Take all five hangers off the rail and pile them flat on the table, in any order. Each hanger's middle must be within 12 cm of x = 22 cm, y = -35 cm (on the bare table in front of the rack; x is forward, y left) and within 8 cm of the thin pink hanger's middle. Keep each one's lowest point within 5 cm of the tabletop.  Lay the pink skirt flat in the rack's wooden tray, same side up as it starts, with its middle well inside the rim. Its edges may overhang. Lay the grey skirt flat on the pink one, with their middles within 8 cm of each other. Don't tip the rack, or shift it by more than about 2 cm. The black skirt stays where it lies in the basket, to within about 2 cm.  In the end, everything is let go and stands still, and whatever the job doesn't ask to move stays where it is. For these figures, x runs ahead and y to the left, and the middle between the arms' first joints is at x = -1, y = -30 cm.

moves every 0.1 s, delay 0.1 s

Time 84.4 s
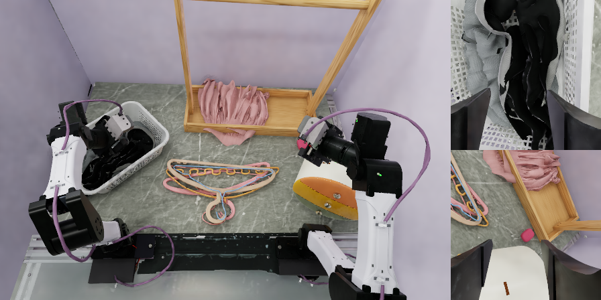C559 R563659353448551569544447572057 L413705373529579553561528425063

L511521482492501494500
L511519482492501494500
L511518482492501494500
L511517482492501494500
L511517482492501494500
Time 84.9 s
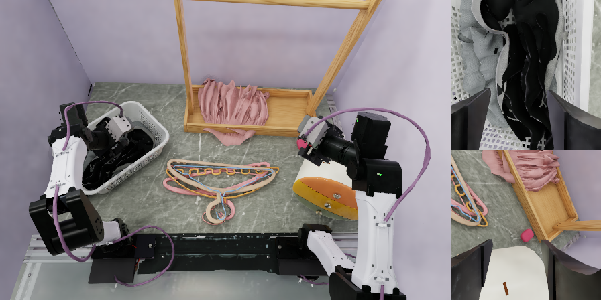C559 R563659354448550569545447572057 L413707372529580553560528425063

L511517482492501494500
L510515484492501494500
L507509488494501495500
L505504492496500497500
L503503494497500498500
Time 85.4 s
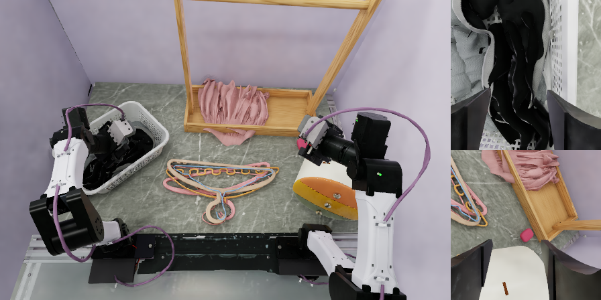C559 R563659354449550569545447572057 L415710369533581549561522424063

L503503494497500498500
L503503494497500498500
L503503495497500498500
L502503495497500498500
L502503495
L502503495
L502503495
L502503495
L502503496
L502502497
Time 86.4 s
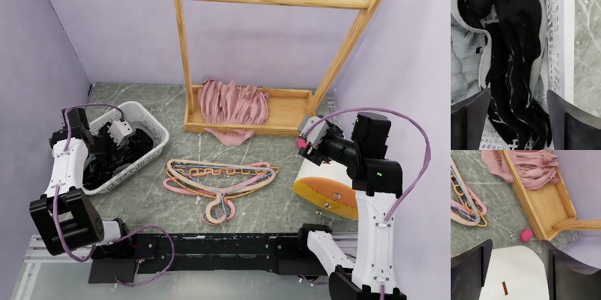C559 R563659354449550570545447572057 L416710369533581548561520423063

L501502497
L501502497
L501502497
L501502498
L501502498
L501502498
L501502498
L501502499
L501502499
L501502499
L501502499
L501502499
L501502499
L501502499
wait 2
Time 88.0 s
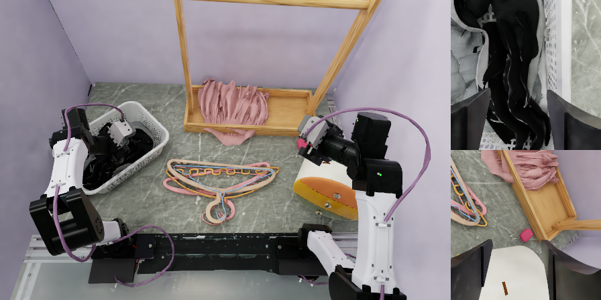C559 R563659354449550570545447572057 L416710368534581547561519423063

hold
L499515502
L498528503
L497534505
L495531509
L493522514505500502500
L492518515506500503500
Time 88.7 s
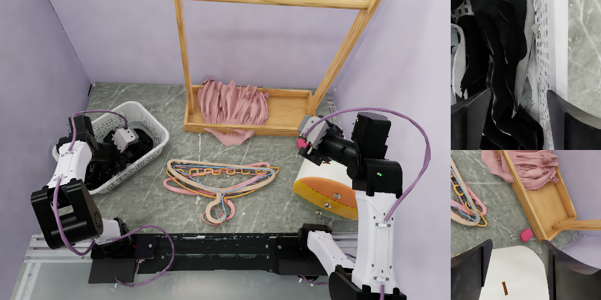C559 R563659354449550570545447572057 L417721366536583543561513422063

L491513515510501506494
L490508515514501510494
L492506511517500513476
L494503508519500515480
L494505504514499512480
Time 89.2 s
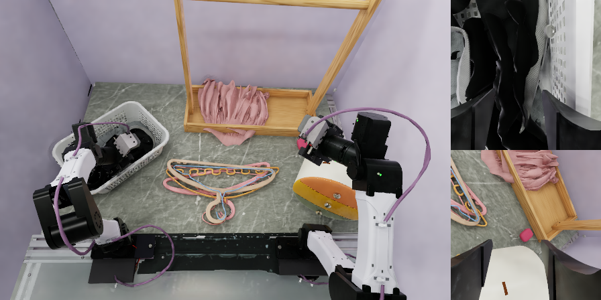C559 R563659354449550570545447572057 L415726370532579552559526424048

L495509503508498509491
L494509503503498507462
L495509501501497506465
L494508499499497505472
L491509497498496505477
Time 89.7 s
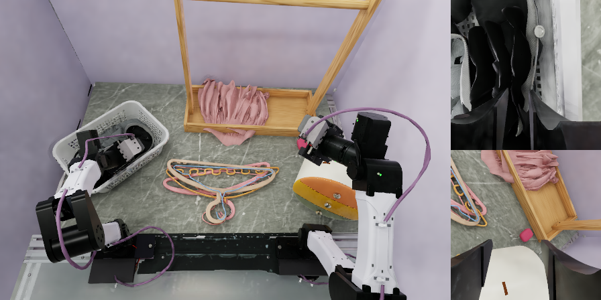C559 R563659354449550570545447572057 L417727371529574560556538426023

L491506496499496506478
L491504496499496506479
L491499496499495506490
L491495496499495506490
L491487496498495506490
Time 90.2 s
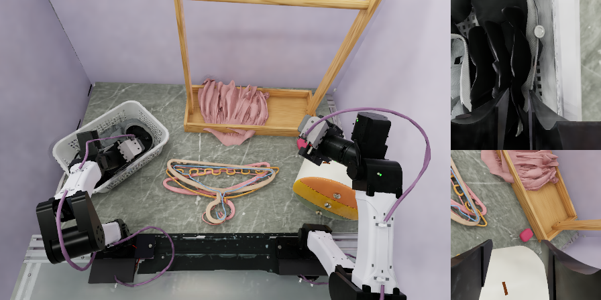C559 R563659354449550570545447572057 L417727371529574561556539427022

L491479497499496505490
L491464501502496507490
L490449506507497510490
L488431512511497511490
L486418518514497511490
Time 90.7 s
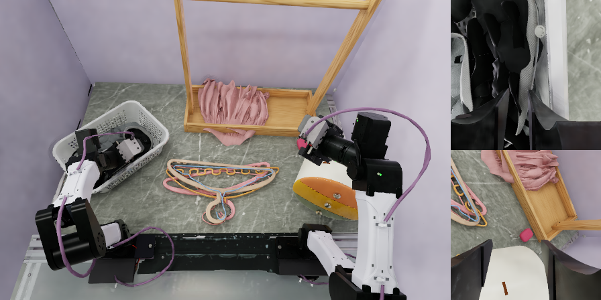C559 R563659354449550570545447572057 L416722367526578557556536425022

L486431519513498510490
L489430516511498508490
L492429511507498506490
L497432509506498506490
L501438512508498506490
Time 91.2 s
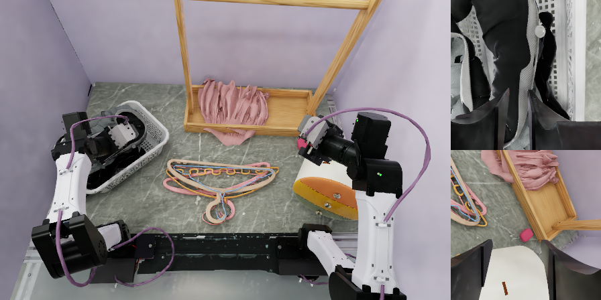C559 R563659354449550570545447572057 L415701370523575562555543428022

L508463503506499505490
L513480494503499504490
L519486492503500503490
L525485494504501503490
L530490498504503502490
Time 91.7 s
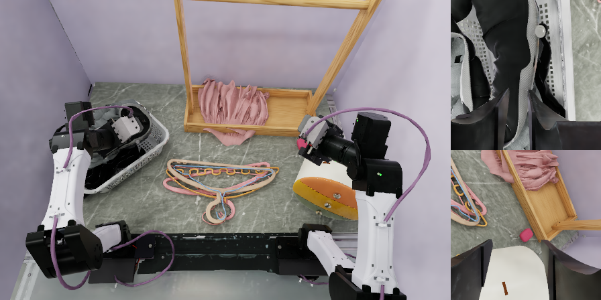C559 R563659354449550570545447572057 L422693368525577559551541425022

L531497501503503501490
L528501504502503500490
L523499507503502500490
L519495511505501500490
L510493513506499501490
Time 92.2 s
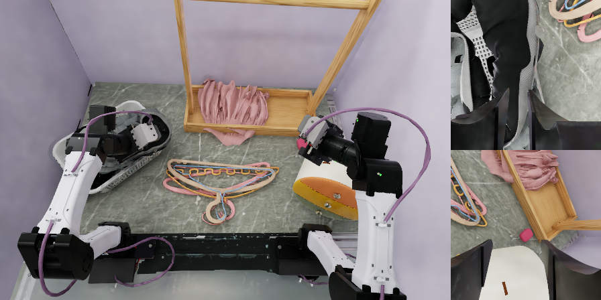C559 R563659354449550570545447572057 L436696364533579551544535417022

L508494515506498501490
L506493517507498501490
L507492517508499501490
L507491518509499501490
L506490518509499501490
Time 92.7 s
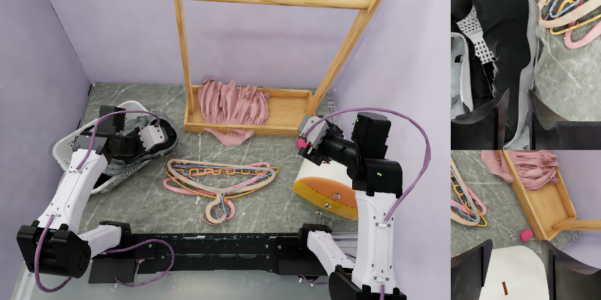C559 R563659354449550570545447572057 L441699363536581546542530414022

L505489519510499501490
L505489519510499501490
L505490519510499501490
L504489519509499501490
L502489519509498501490
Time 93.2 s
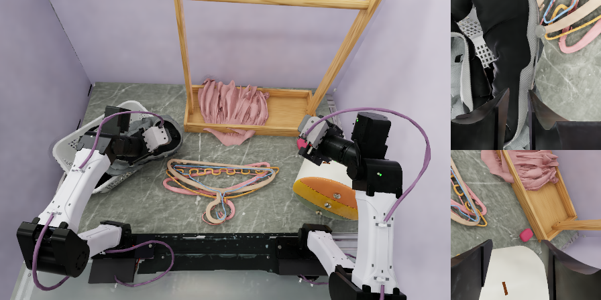C559 R563659354449550570545447572057 L443700363538581544540529413022

L500487519510497501490
L500485519511497501490
L499485519511497501490
L499485519511498501490
L498485518511498501490
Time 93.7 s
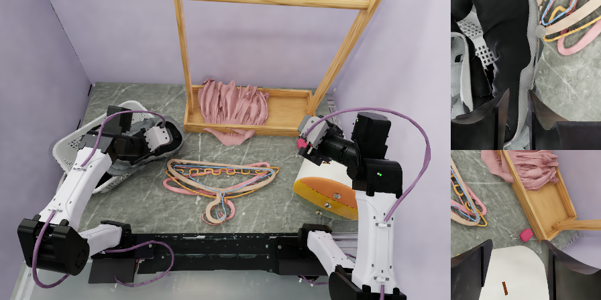C559 R563659354449550570545447572057 L444701363538582543540528413022

L498485518511498501490
L498485518511497501490
L498485518511497501490
L498485518511497501490
L498485518511498501490
L498485518511498501490
L498486517510498501490
L498487515509498501490
L498487515509498501490
L498487514509498501490
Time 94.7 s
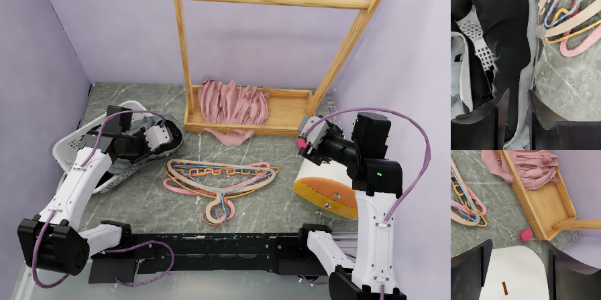C559 R563659354449550570545447572057 L444700364538581545540529413022

L498487515509498501490
L498487515509498501490
L498487514509498501490
L498487514509498501490
L498487514509498501490
L498487514509498501490
L498487514509498501490
L499488513508498501490
L499489510507499501490
L500491507505499500490
L500493504504500500490
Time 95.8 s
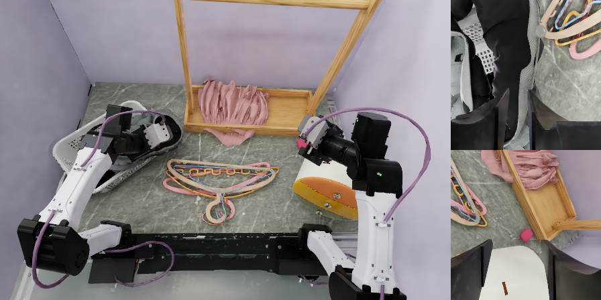C559 R563659354449550570545447572057 L444699367536579549541534415022

L501494503
L501494503
L501495502
L501495502
L501495502
L501495502
L501496502
L501495502
L501495501
L501496501
L501496501
L500496501
L500497501
L500497501
L507496497
L514495492
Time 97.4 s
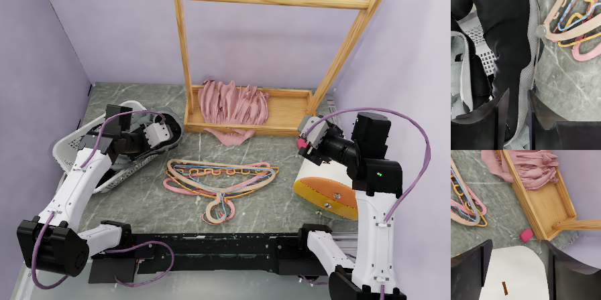C559 R563659354449550570545447572057 L444698367536578551541536416022

L528496493500504499490
L537498495499506498490
L540502499498506498490
L542503507498506498490
L543503513499506498490
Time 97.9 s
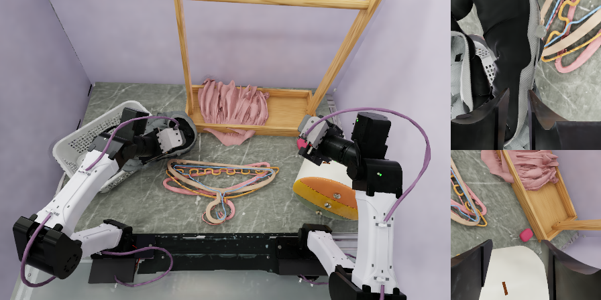C559 R563659354449550570545447572057 L456698363541579546533534412022

L544500519501507497490
L532494518503504497490
L533492518504505496490
L537492518503506496490
L546494519502508496490
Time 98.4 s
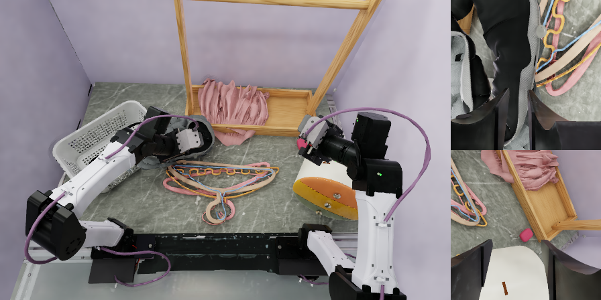C559 R563659354449550570545447572057 L469702366546579540526531408022

L537495516502507497490
L537495514502507496490
L539494513502507496490
L548495515502509495490
L541495513502508495490
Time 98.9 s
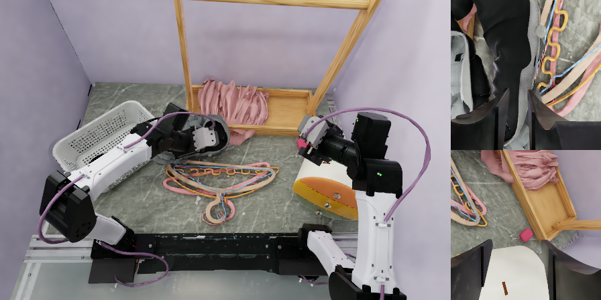C559 R563659354449550570545447572057 L483704369550579535518530406022

L540496513502509495490
L541495513502509495490
L549495516503511495490
L542495512503510495490
L541496513503510495490
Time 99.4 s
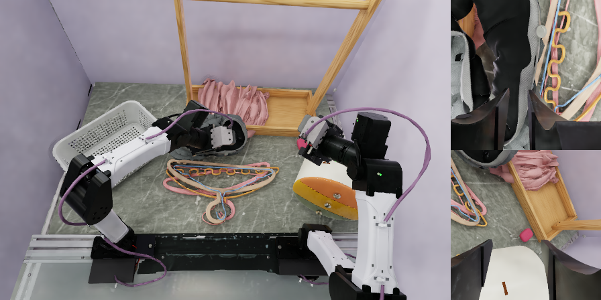C559 R563659354449550570545447572057 L497706373555578530509530405022

L541495516504511495490
L548495521505513495490
L540495516505512495490
L538496518506512496490
L537497522506512496490
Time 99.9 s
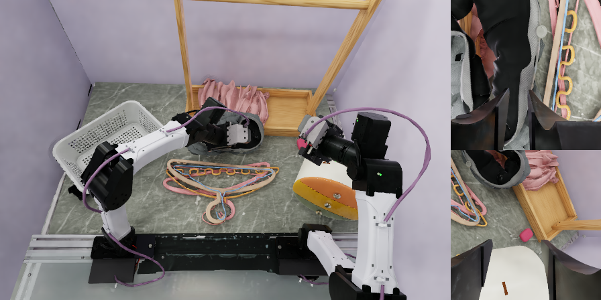C559 R563659354449550570545447572057 L510708378559576526501531405022

L542496530507513496490
L534497523506512496490
L526498526507510498490
L519498531507509499490
L519497541509508500490
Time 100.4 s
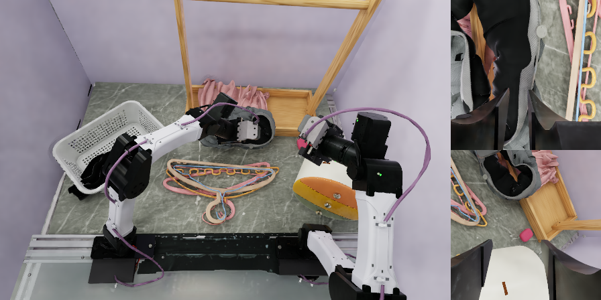C559 R563659354449550570545447572057 L520710387562574524494536407022

L506501545508504501490
L490505544506500503490
L479506542504497505490
L481503534503497504490
L486501530503498503490
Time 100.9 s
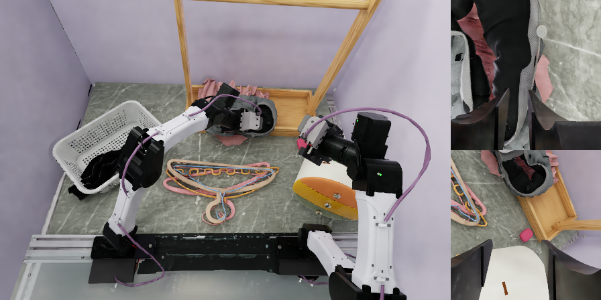C559 R563659354449550570545447572057 L522713402561573529493542410022

L491502525503500503490
L493502524503500503490
L495503522502501502490
L492503519502500502490
L491501517
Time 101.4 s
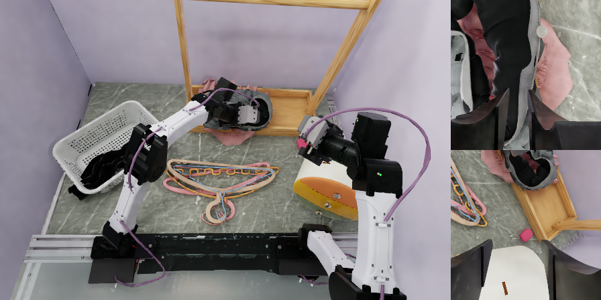C559 R563659354449550570545447572057 L520714410559574532494544410022

L493499513
L496498513
L498498513
L498499514
L497500514
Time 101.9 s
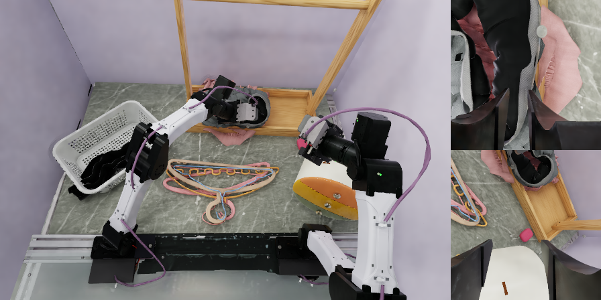C559 R563659354449550570545447572057 L519715413559574533495544410022

L496500511
L496499508
L496498505
L497497505
L498496505
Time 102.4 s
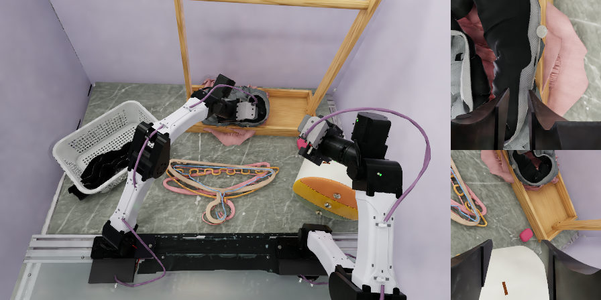C559 R563659354449550570545447572057 L518716415558574533495544410022

L498496505
L498496505
L498496505
L498496505
L498497505
L498498503
L499499503
L499499502
L499499503
L499499502
L499499503
L499499502
L499499502
L499499503
L499499503
L499499503
L499504504501500500490
L499510506
L499515508501499500490
L499521509501498499490
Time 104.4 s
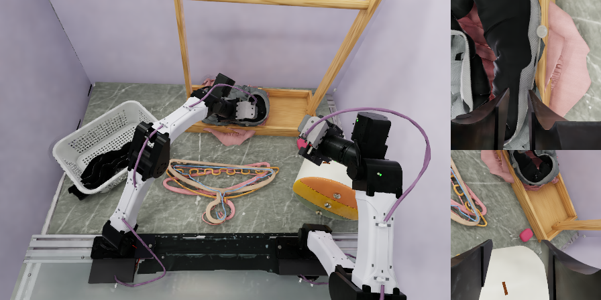C559 R563659354449550570545447572057 L518716416558574534494545411022

L498525509501497499490
L497527509501496499490
L497520509501497499516
L498511509502497499516
L497510506501498500515
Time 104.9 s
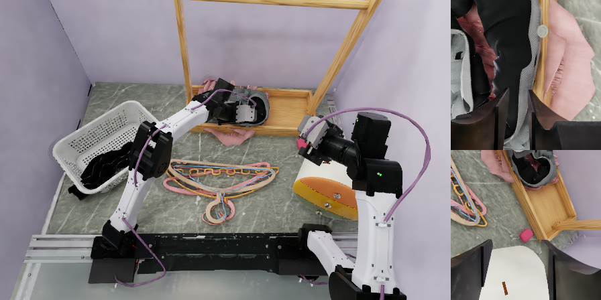C559 R563659354449550570545447572057 L519721418559573536496547412028

L495512503
L493517498496498503500
L492518497496498503500
L492518497496498503500
L492516498496498503510
L491516498495498503510
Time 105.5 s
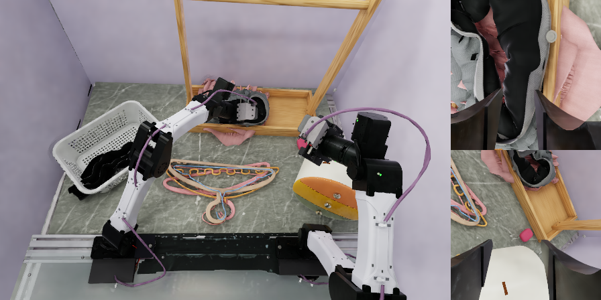C559 R563659354449550570545447572057 L520719420560570539497550414037

L486509495495498503510
L480502492495498503500
L476494488495499503500
L473487483494499503500
L467474470494501503500
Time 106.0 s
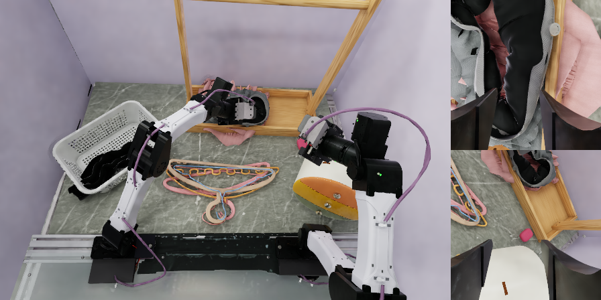C559 R563659354449550570545447572057 L517719420559570539498550413048

L462466459494502503500
L460469451493503504500
L462474450492504504500
L467485454491504504500
L468495453489504504506
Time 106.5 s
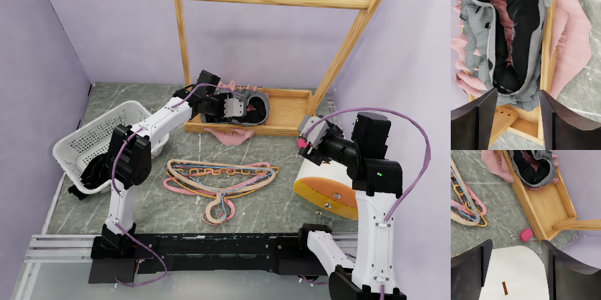C559 R563659354449550570545447572057 L506703411559570541498552414048

L467499452489504504506
L467498453489503504505
L467492452491503503506
L468489453492503502505
L469492453492503502500
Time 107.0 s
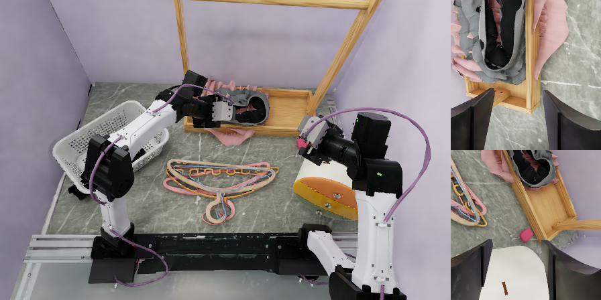C559 R563659354449550570545447572057 L496696400558572538495550413056

L469495453492502502500
L471500455492502502500
L473504457491502502500
L477507463491502502500
L479504466491501502500
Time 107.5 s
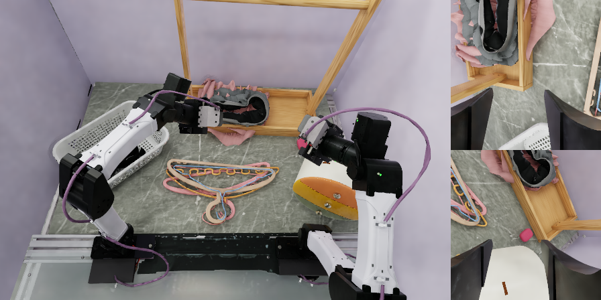C559 R563659354449550570545447572057 L487687389559570539495552415058

L479501466491501502500
L483500469491501502500
L487501474491502502500
L492508479490502502500
L494512483490502502500
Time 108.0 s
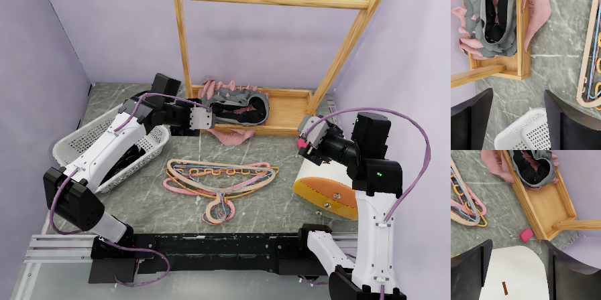C559 R563659354449550570545447572057 L482682383559570540496552415058

L495511486491502501500
L496510488492501501500
L497509488492501501500
L497509488493501501500
L497509488493501501500
L497509488493501501500
L497509488493501501500
L498509488493501501500
L497509488493501501500
L497509488493501501500
L497509488493501501500
L497509488493501501500
L497509488493501501500
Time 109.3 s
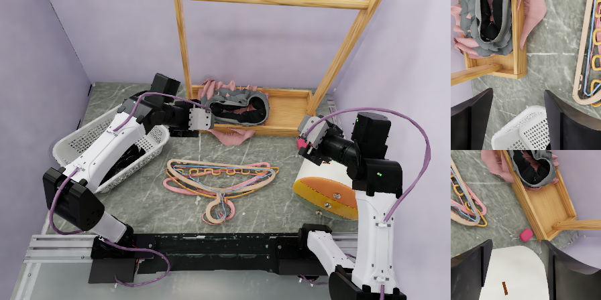C559 R563659354449550570545447572057 L481682382559571539495551414058

L498509489493501501500
L498507492494501500500
L499504495496501500500
L499503497
L500502499
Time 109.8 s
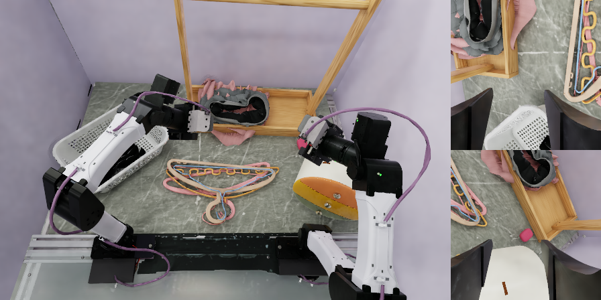C559 R563659354449550570545447572057 L481684379558574534494546412058

hold
hold
hold
hold
hold
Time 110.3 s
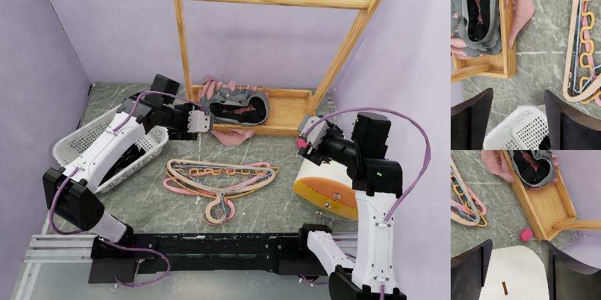C559 R563659354449550570545447572057 L481684379558574534493546411058

done
